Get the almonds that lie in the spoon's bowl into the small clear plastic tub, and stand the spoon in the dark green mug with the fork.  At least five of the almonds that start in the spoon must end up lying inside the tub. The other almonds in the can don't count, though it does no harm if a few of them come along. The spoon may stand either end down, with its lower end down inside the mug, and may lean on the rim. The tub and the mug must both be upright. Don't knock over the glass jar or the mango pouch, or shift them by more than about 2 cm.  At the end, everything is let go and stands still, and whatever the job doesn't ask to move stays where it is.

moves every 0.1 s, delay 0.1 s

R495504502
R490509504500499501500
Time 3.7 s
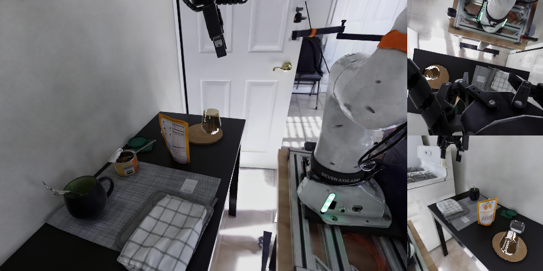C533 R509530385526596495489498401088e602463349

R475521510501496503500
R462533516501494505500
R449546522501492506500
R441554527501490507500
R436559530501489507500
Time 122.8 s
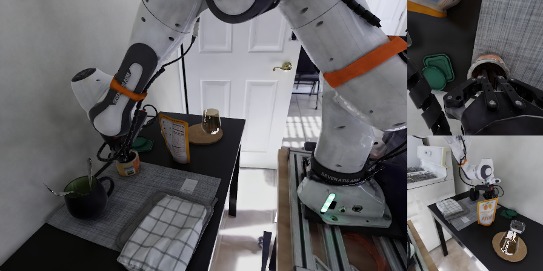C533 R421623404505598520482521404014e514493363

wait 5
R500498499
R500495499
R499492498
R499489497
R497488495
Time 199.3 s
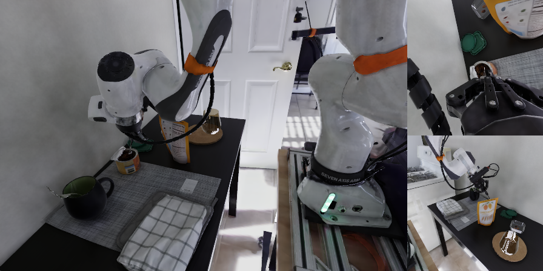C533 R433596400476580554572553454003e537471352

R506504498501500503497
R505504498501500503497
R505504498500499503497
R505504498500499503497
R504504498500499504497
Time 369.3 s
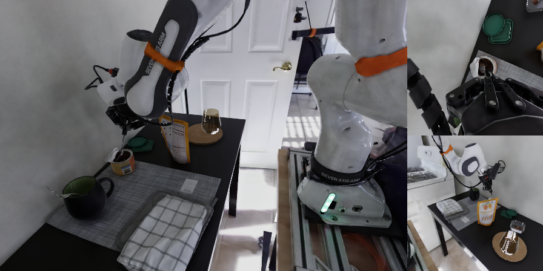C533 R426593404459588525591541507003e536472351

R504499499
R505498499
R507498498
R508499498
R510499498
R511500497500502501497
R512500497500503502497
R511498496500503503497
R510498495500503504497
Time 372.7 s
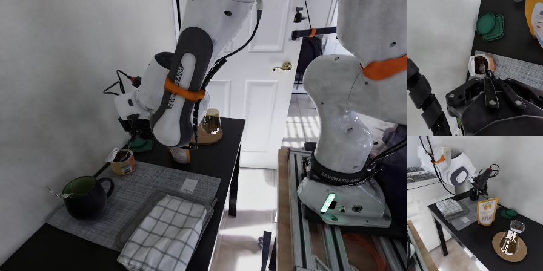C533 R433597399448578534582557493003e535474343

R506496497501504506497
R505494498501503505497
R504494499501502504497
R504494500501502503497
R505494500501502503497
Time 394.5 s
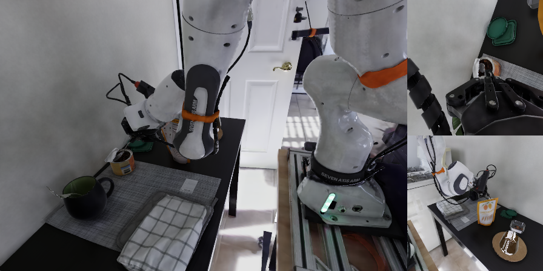C533 R431598401437568538576565510003e527481338

R503501499
R504501499
R505501498
R505500498
R506500498
R507500497
R508500497
R508500497
R509500497
R508500497
R508500497
R508500497
R508500497
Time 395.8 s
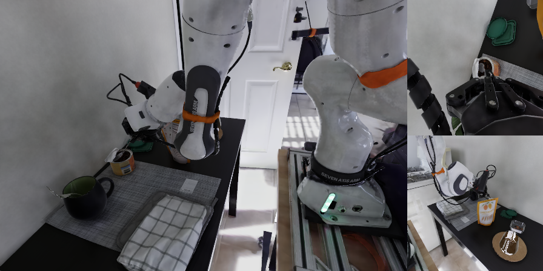C533 R431599401437568538576565510003e526481338

R507500497
R506500497
R504499498
R502498499
R500497501
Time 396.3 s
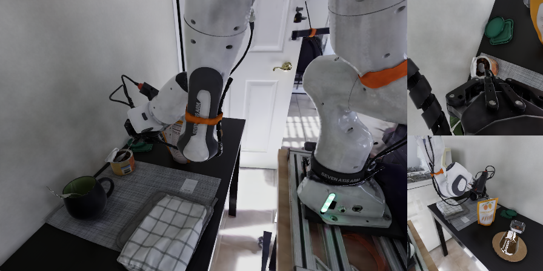C533 R433599400437568538576565510003e527481338

R500497501
R499497501
R499497501
R499497501
R499497501
R499497500
R499497500
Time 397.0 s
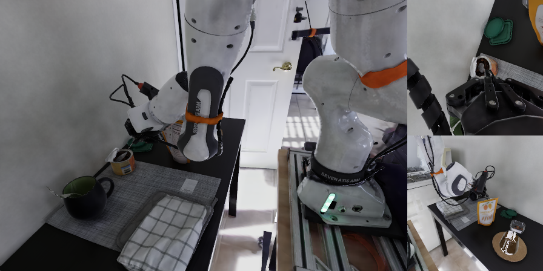C533 R434599400438568538576564509003e527481337

R498498499
R498498499
R498499499
R499499499
hold
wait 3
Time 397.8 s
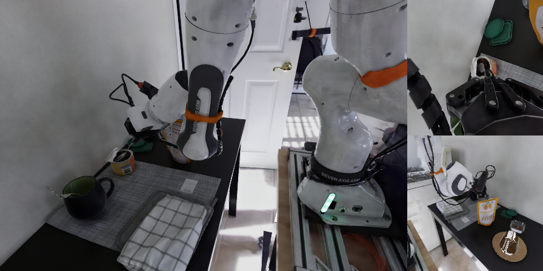C533 R434599400438568538576564509003e527480338

R499501499
hold
R499502500
R499502500
R499502500
R499502500
R499502500
R499502500
R499502500
R499502500
R499502501
R499502501
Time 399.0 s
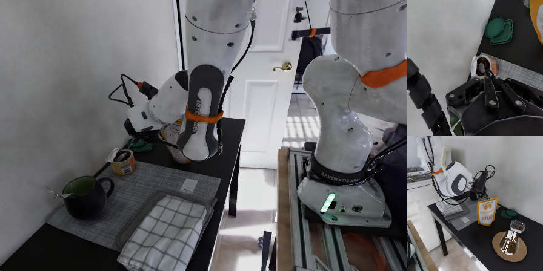C533 R433599400438568538576564510003e527480338

R499502502
R499501502
R499501502
hold
hold
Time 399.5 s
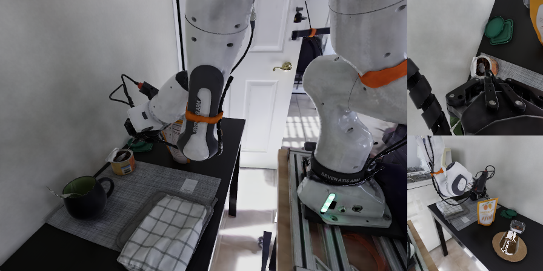C533 R434599400437568538576564510003e527481338

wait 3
R499501500
R500502500
R500501499
R501500499499500499497
hold
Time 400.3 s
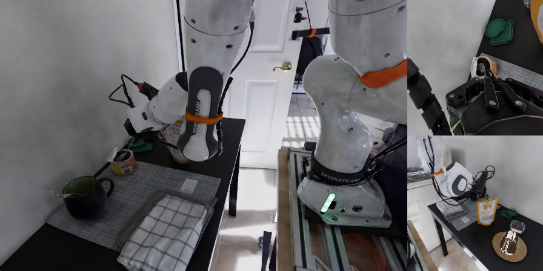C533 R433599400437568538576564510003e527481338

R502500499
R502499498499500498497
R503499498
R503499498499501497497
R504498498499501497497
R504498498499501496497
R505498498499501496497
R506497497499500496497
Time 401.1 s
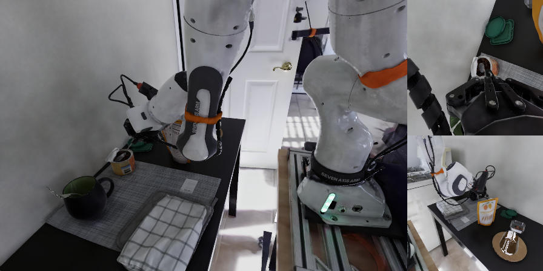C533 R433599400437568538576564510003e527481338

R507497497499500496497
R508497497499500496497
R508497497499500497497
R508498498
R507498498
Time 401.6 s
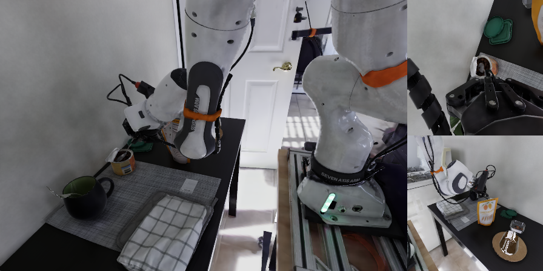C533 R433599400440570538578562508003e528480338

R507498498
R507498498
R507499499
R507499499
R506499499
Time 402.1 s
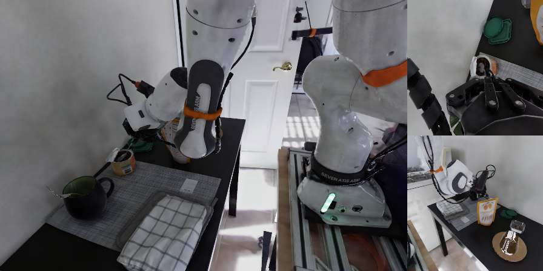C533 R434599400440571538578562509003e529479338

R504499499
R502500500
hold
hold
hold
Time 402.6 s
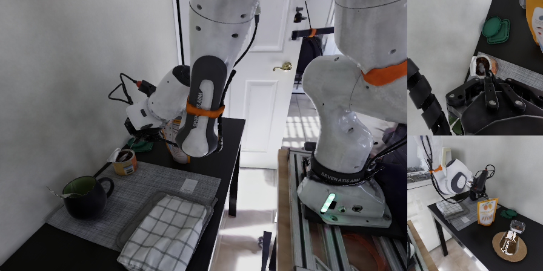C533 R435598399441571537579561509003e530478338

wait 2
R499499501
R499497500
R500495500
R500494500
R501494500
R503493500500500500497
R503493500
R504492499499500499497
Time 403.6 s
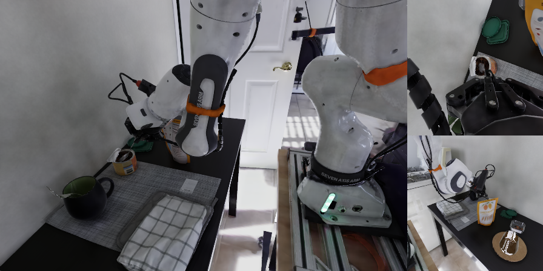C533 R436598399441572538579560509003e531477338

R503491499
R502490498
R502490498
R502491498499500500497
R502491499
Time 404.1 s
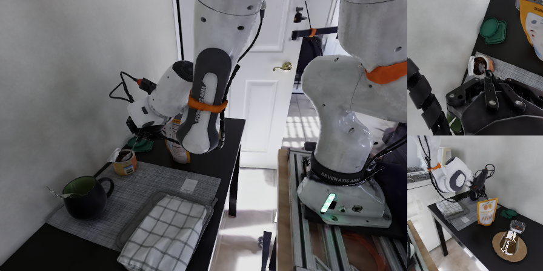C533 R438597399443573537581558509003e534476338

R502490499
R500491499
R499492499
R498493500
R498494500
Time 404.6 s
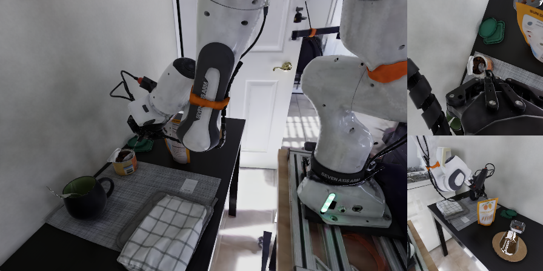C533 R439596399444574537581558509003e535474339

R498494500
R498494500
R498495500
R498497500
hold
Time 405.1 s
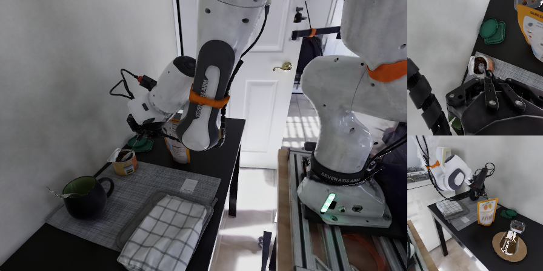C533 R438595399443574537581558508003e536474339

hold
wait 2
R497498500501500499497
R495496500
R494496500501500497497
R492496501500500496497
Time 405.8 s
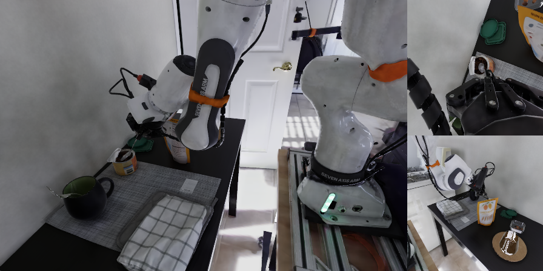C533 R438594399443574537581558509003e537473339

R491495501500500496497
R490494502500499496497
R491494502500499496497
R491495502500499496497
R491495501500500496497
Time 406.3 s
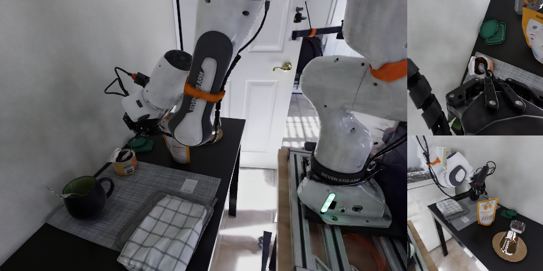C533 R437593399447576537584554509003e538473339

R491495501500499496497
R490495501501499496497
R490495501501499496497
R490495502501499496497
R490495502501499496497
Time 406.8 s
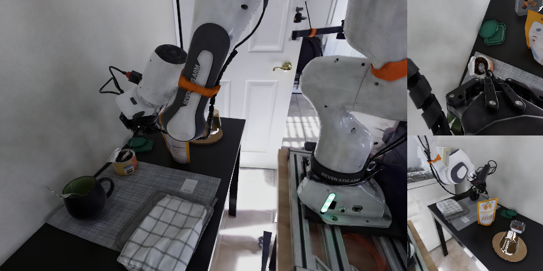C533 R435593399450579536586550510003e539472339

R490494502501499496497
R490494502500499496497
R490494502500499496497
R490494502501499496497
R490494503501499496497
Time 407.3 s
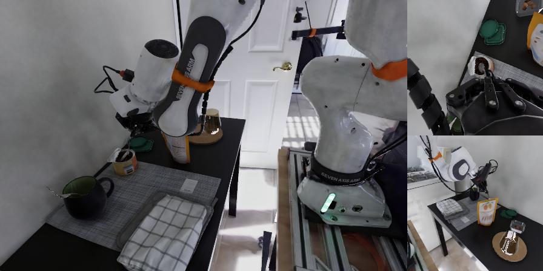C533 R434592399454581536588546510003e539472339

R490494503501499496497
R490495502501499496497
R490495502501499496497
R490495503501499496497
R490494503501499496497
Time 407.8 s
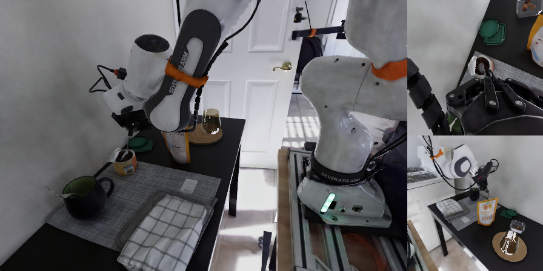C533 R432591399457583535590542510003e540472339

R491495504502499496497
R491496505502499496497
R492498506502499496497
R492499507502499497497
R492500508
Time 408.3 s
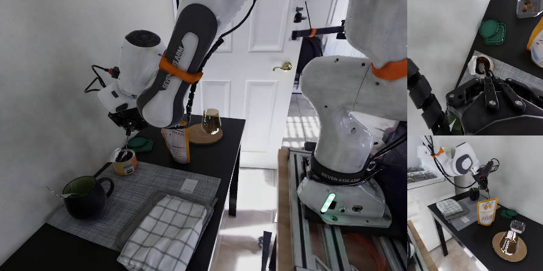C533 R431590399461585535592538511003e540472339

R491501507
R490502506
R489503505
R489504505
R489504506
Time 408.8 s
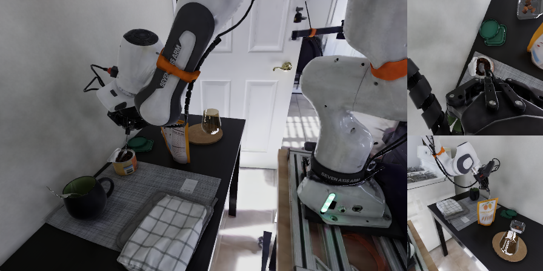C533 R430590400461585535592538511003e539472340

R490505506
R490505506
R491505505
R492505505
R492505505
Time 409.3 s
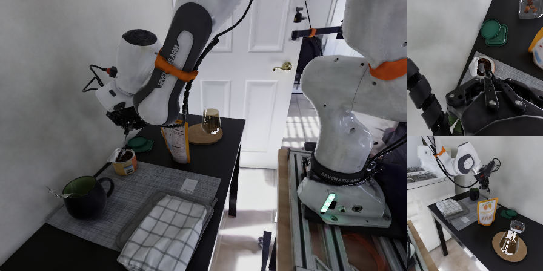C533 R429590401461585534592538511003e538472341

R492505505
R492505505
R493504505
R495504504
R497503502
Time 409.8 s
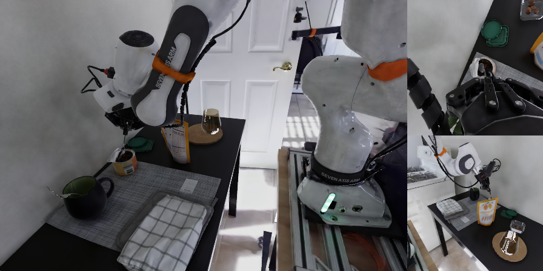C533 R427591401461585535592537512003e537473341

hold
hold
hold
R501499499
R501498499
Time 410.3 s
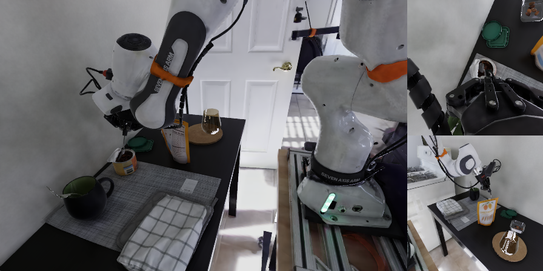C533 R427592402462585537592536512003e535474340

R501498499
R501498499
R501499499
R501499499
R501499499
R501499499
R501499499
R501499499
R501499499
R501499499
R502499499
R502499499
hold
R502500500
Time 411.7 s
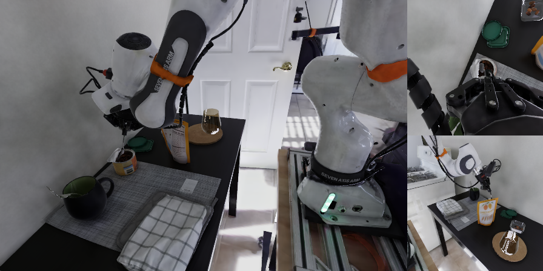C533 R426591402462585536592537512003e536474340

R502501500
R502501500
R502501500
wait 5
R500501500
R500502500
R499502501
R499503501
R498503501
R498504501
R498504501
R498504501
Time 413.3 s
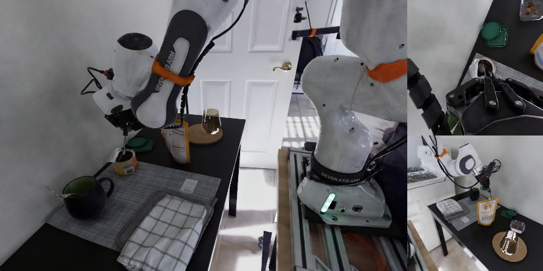C533 R427592402462585536592536512003e536474340

R498504501
R497504501
R497503501
R497502501
R497502502
R497502501
R498501501
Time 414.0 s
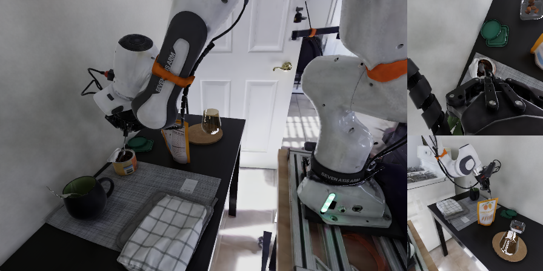C533 R427592402462585536592537512003e535474341

R498501501
R498501501
R499501501
R499501500
R500501500
R501501499
R502501499
R502501498
R503501498
R504501497
R504501497
R505500496
R505500496
R506500496
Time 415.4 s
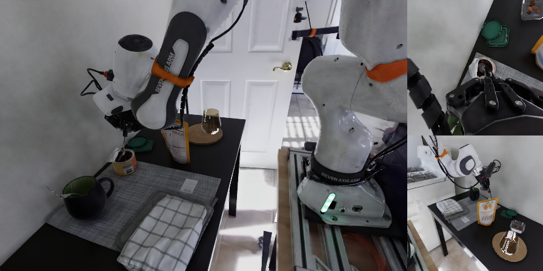C533 R427592401462585536592537512003e535474341

R507500496
R508500497
R509500497
R509500497
R508500497
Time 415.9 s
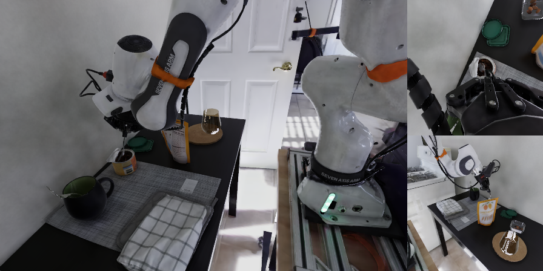C533 R427592401461585536592536513003e535474340

R508500498
R508500498
R508500498
R507500498
R505500499
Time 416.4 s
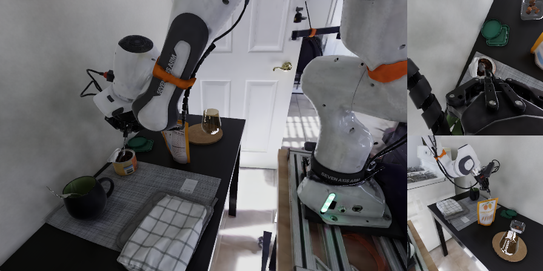C533 R428592400462585536592536513003e536474339

R504500499
R503500500
hold
hold
hold
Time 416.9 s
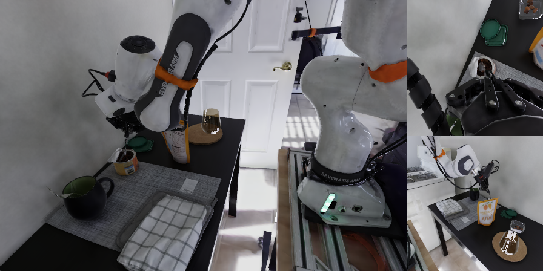C533 R429593400462585537592537512003e536474338

hold
R501498500
R501497500
R501495500
R501494499
R502492498
R503491496
R503490495
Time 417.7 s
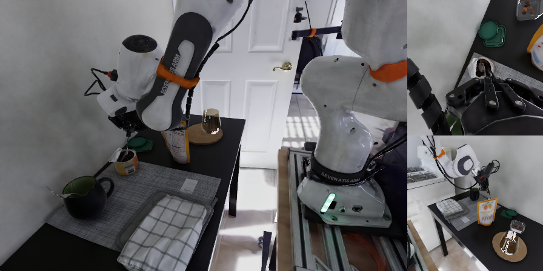C533 R430592401462585537592536511003e537473338

R503489495
R503488495
R503488495
R503488495
R503488495
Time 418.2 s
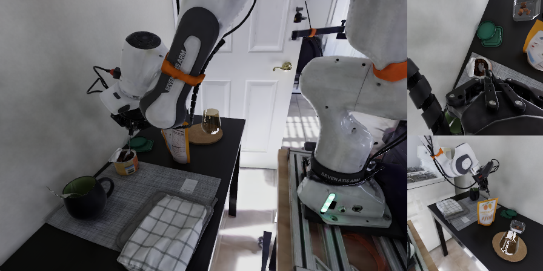C533 R433591400462585537593536511003e540472338

R500489496
R498491496
R496492497
R495492497
R494492498
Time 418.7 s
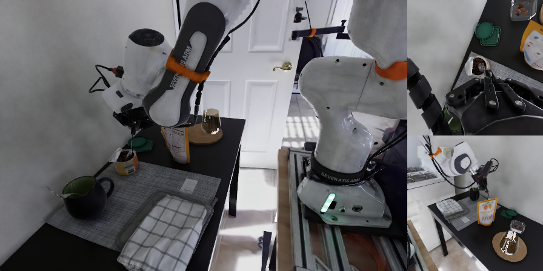C533 R435590400463585537593536511003e542471338

R493492498
R494492498
R494493499
R495495500
R497497500
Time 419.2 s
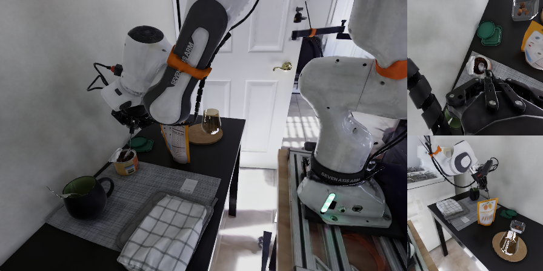C533 R434588399462585536592537512003e543470339

hold
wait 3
R500501502499500500497
R500500503498499501497
R500500505497499501497
R500500505496498501497
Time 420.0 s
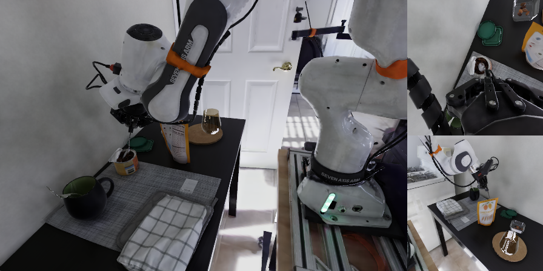C533 R434587400462585536592537511003e543470340

R499500504495497502497
R499499504495495502497
R499498504496494502497
R498497504496494502497
R498497503496494503497
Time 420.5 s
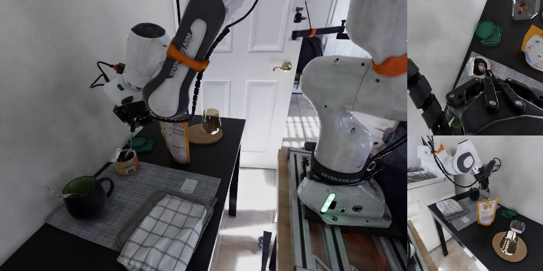C533 R434588402462587532592537510003e543468345

R498498503496495503497
R499498503496495503497
R499499504497495502497
R499499504497495502497
R499500504497496502497
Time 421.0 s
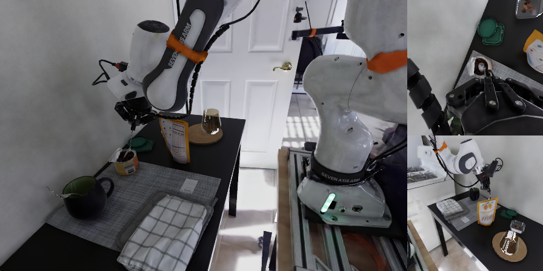C533 R434588404459588526591539512003e545467352

R500500504497496502497
R500501505497496502497
R501502505497496502497
R501502505497496501497
R502503506497496501497
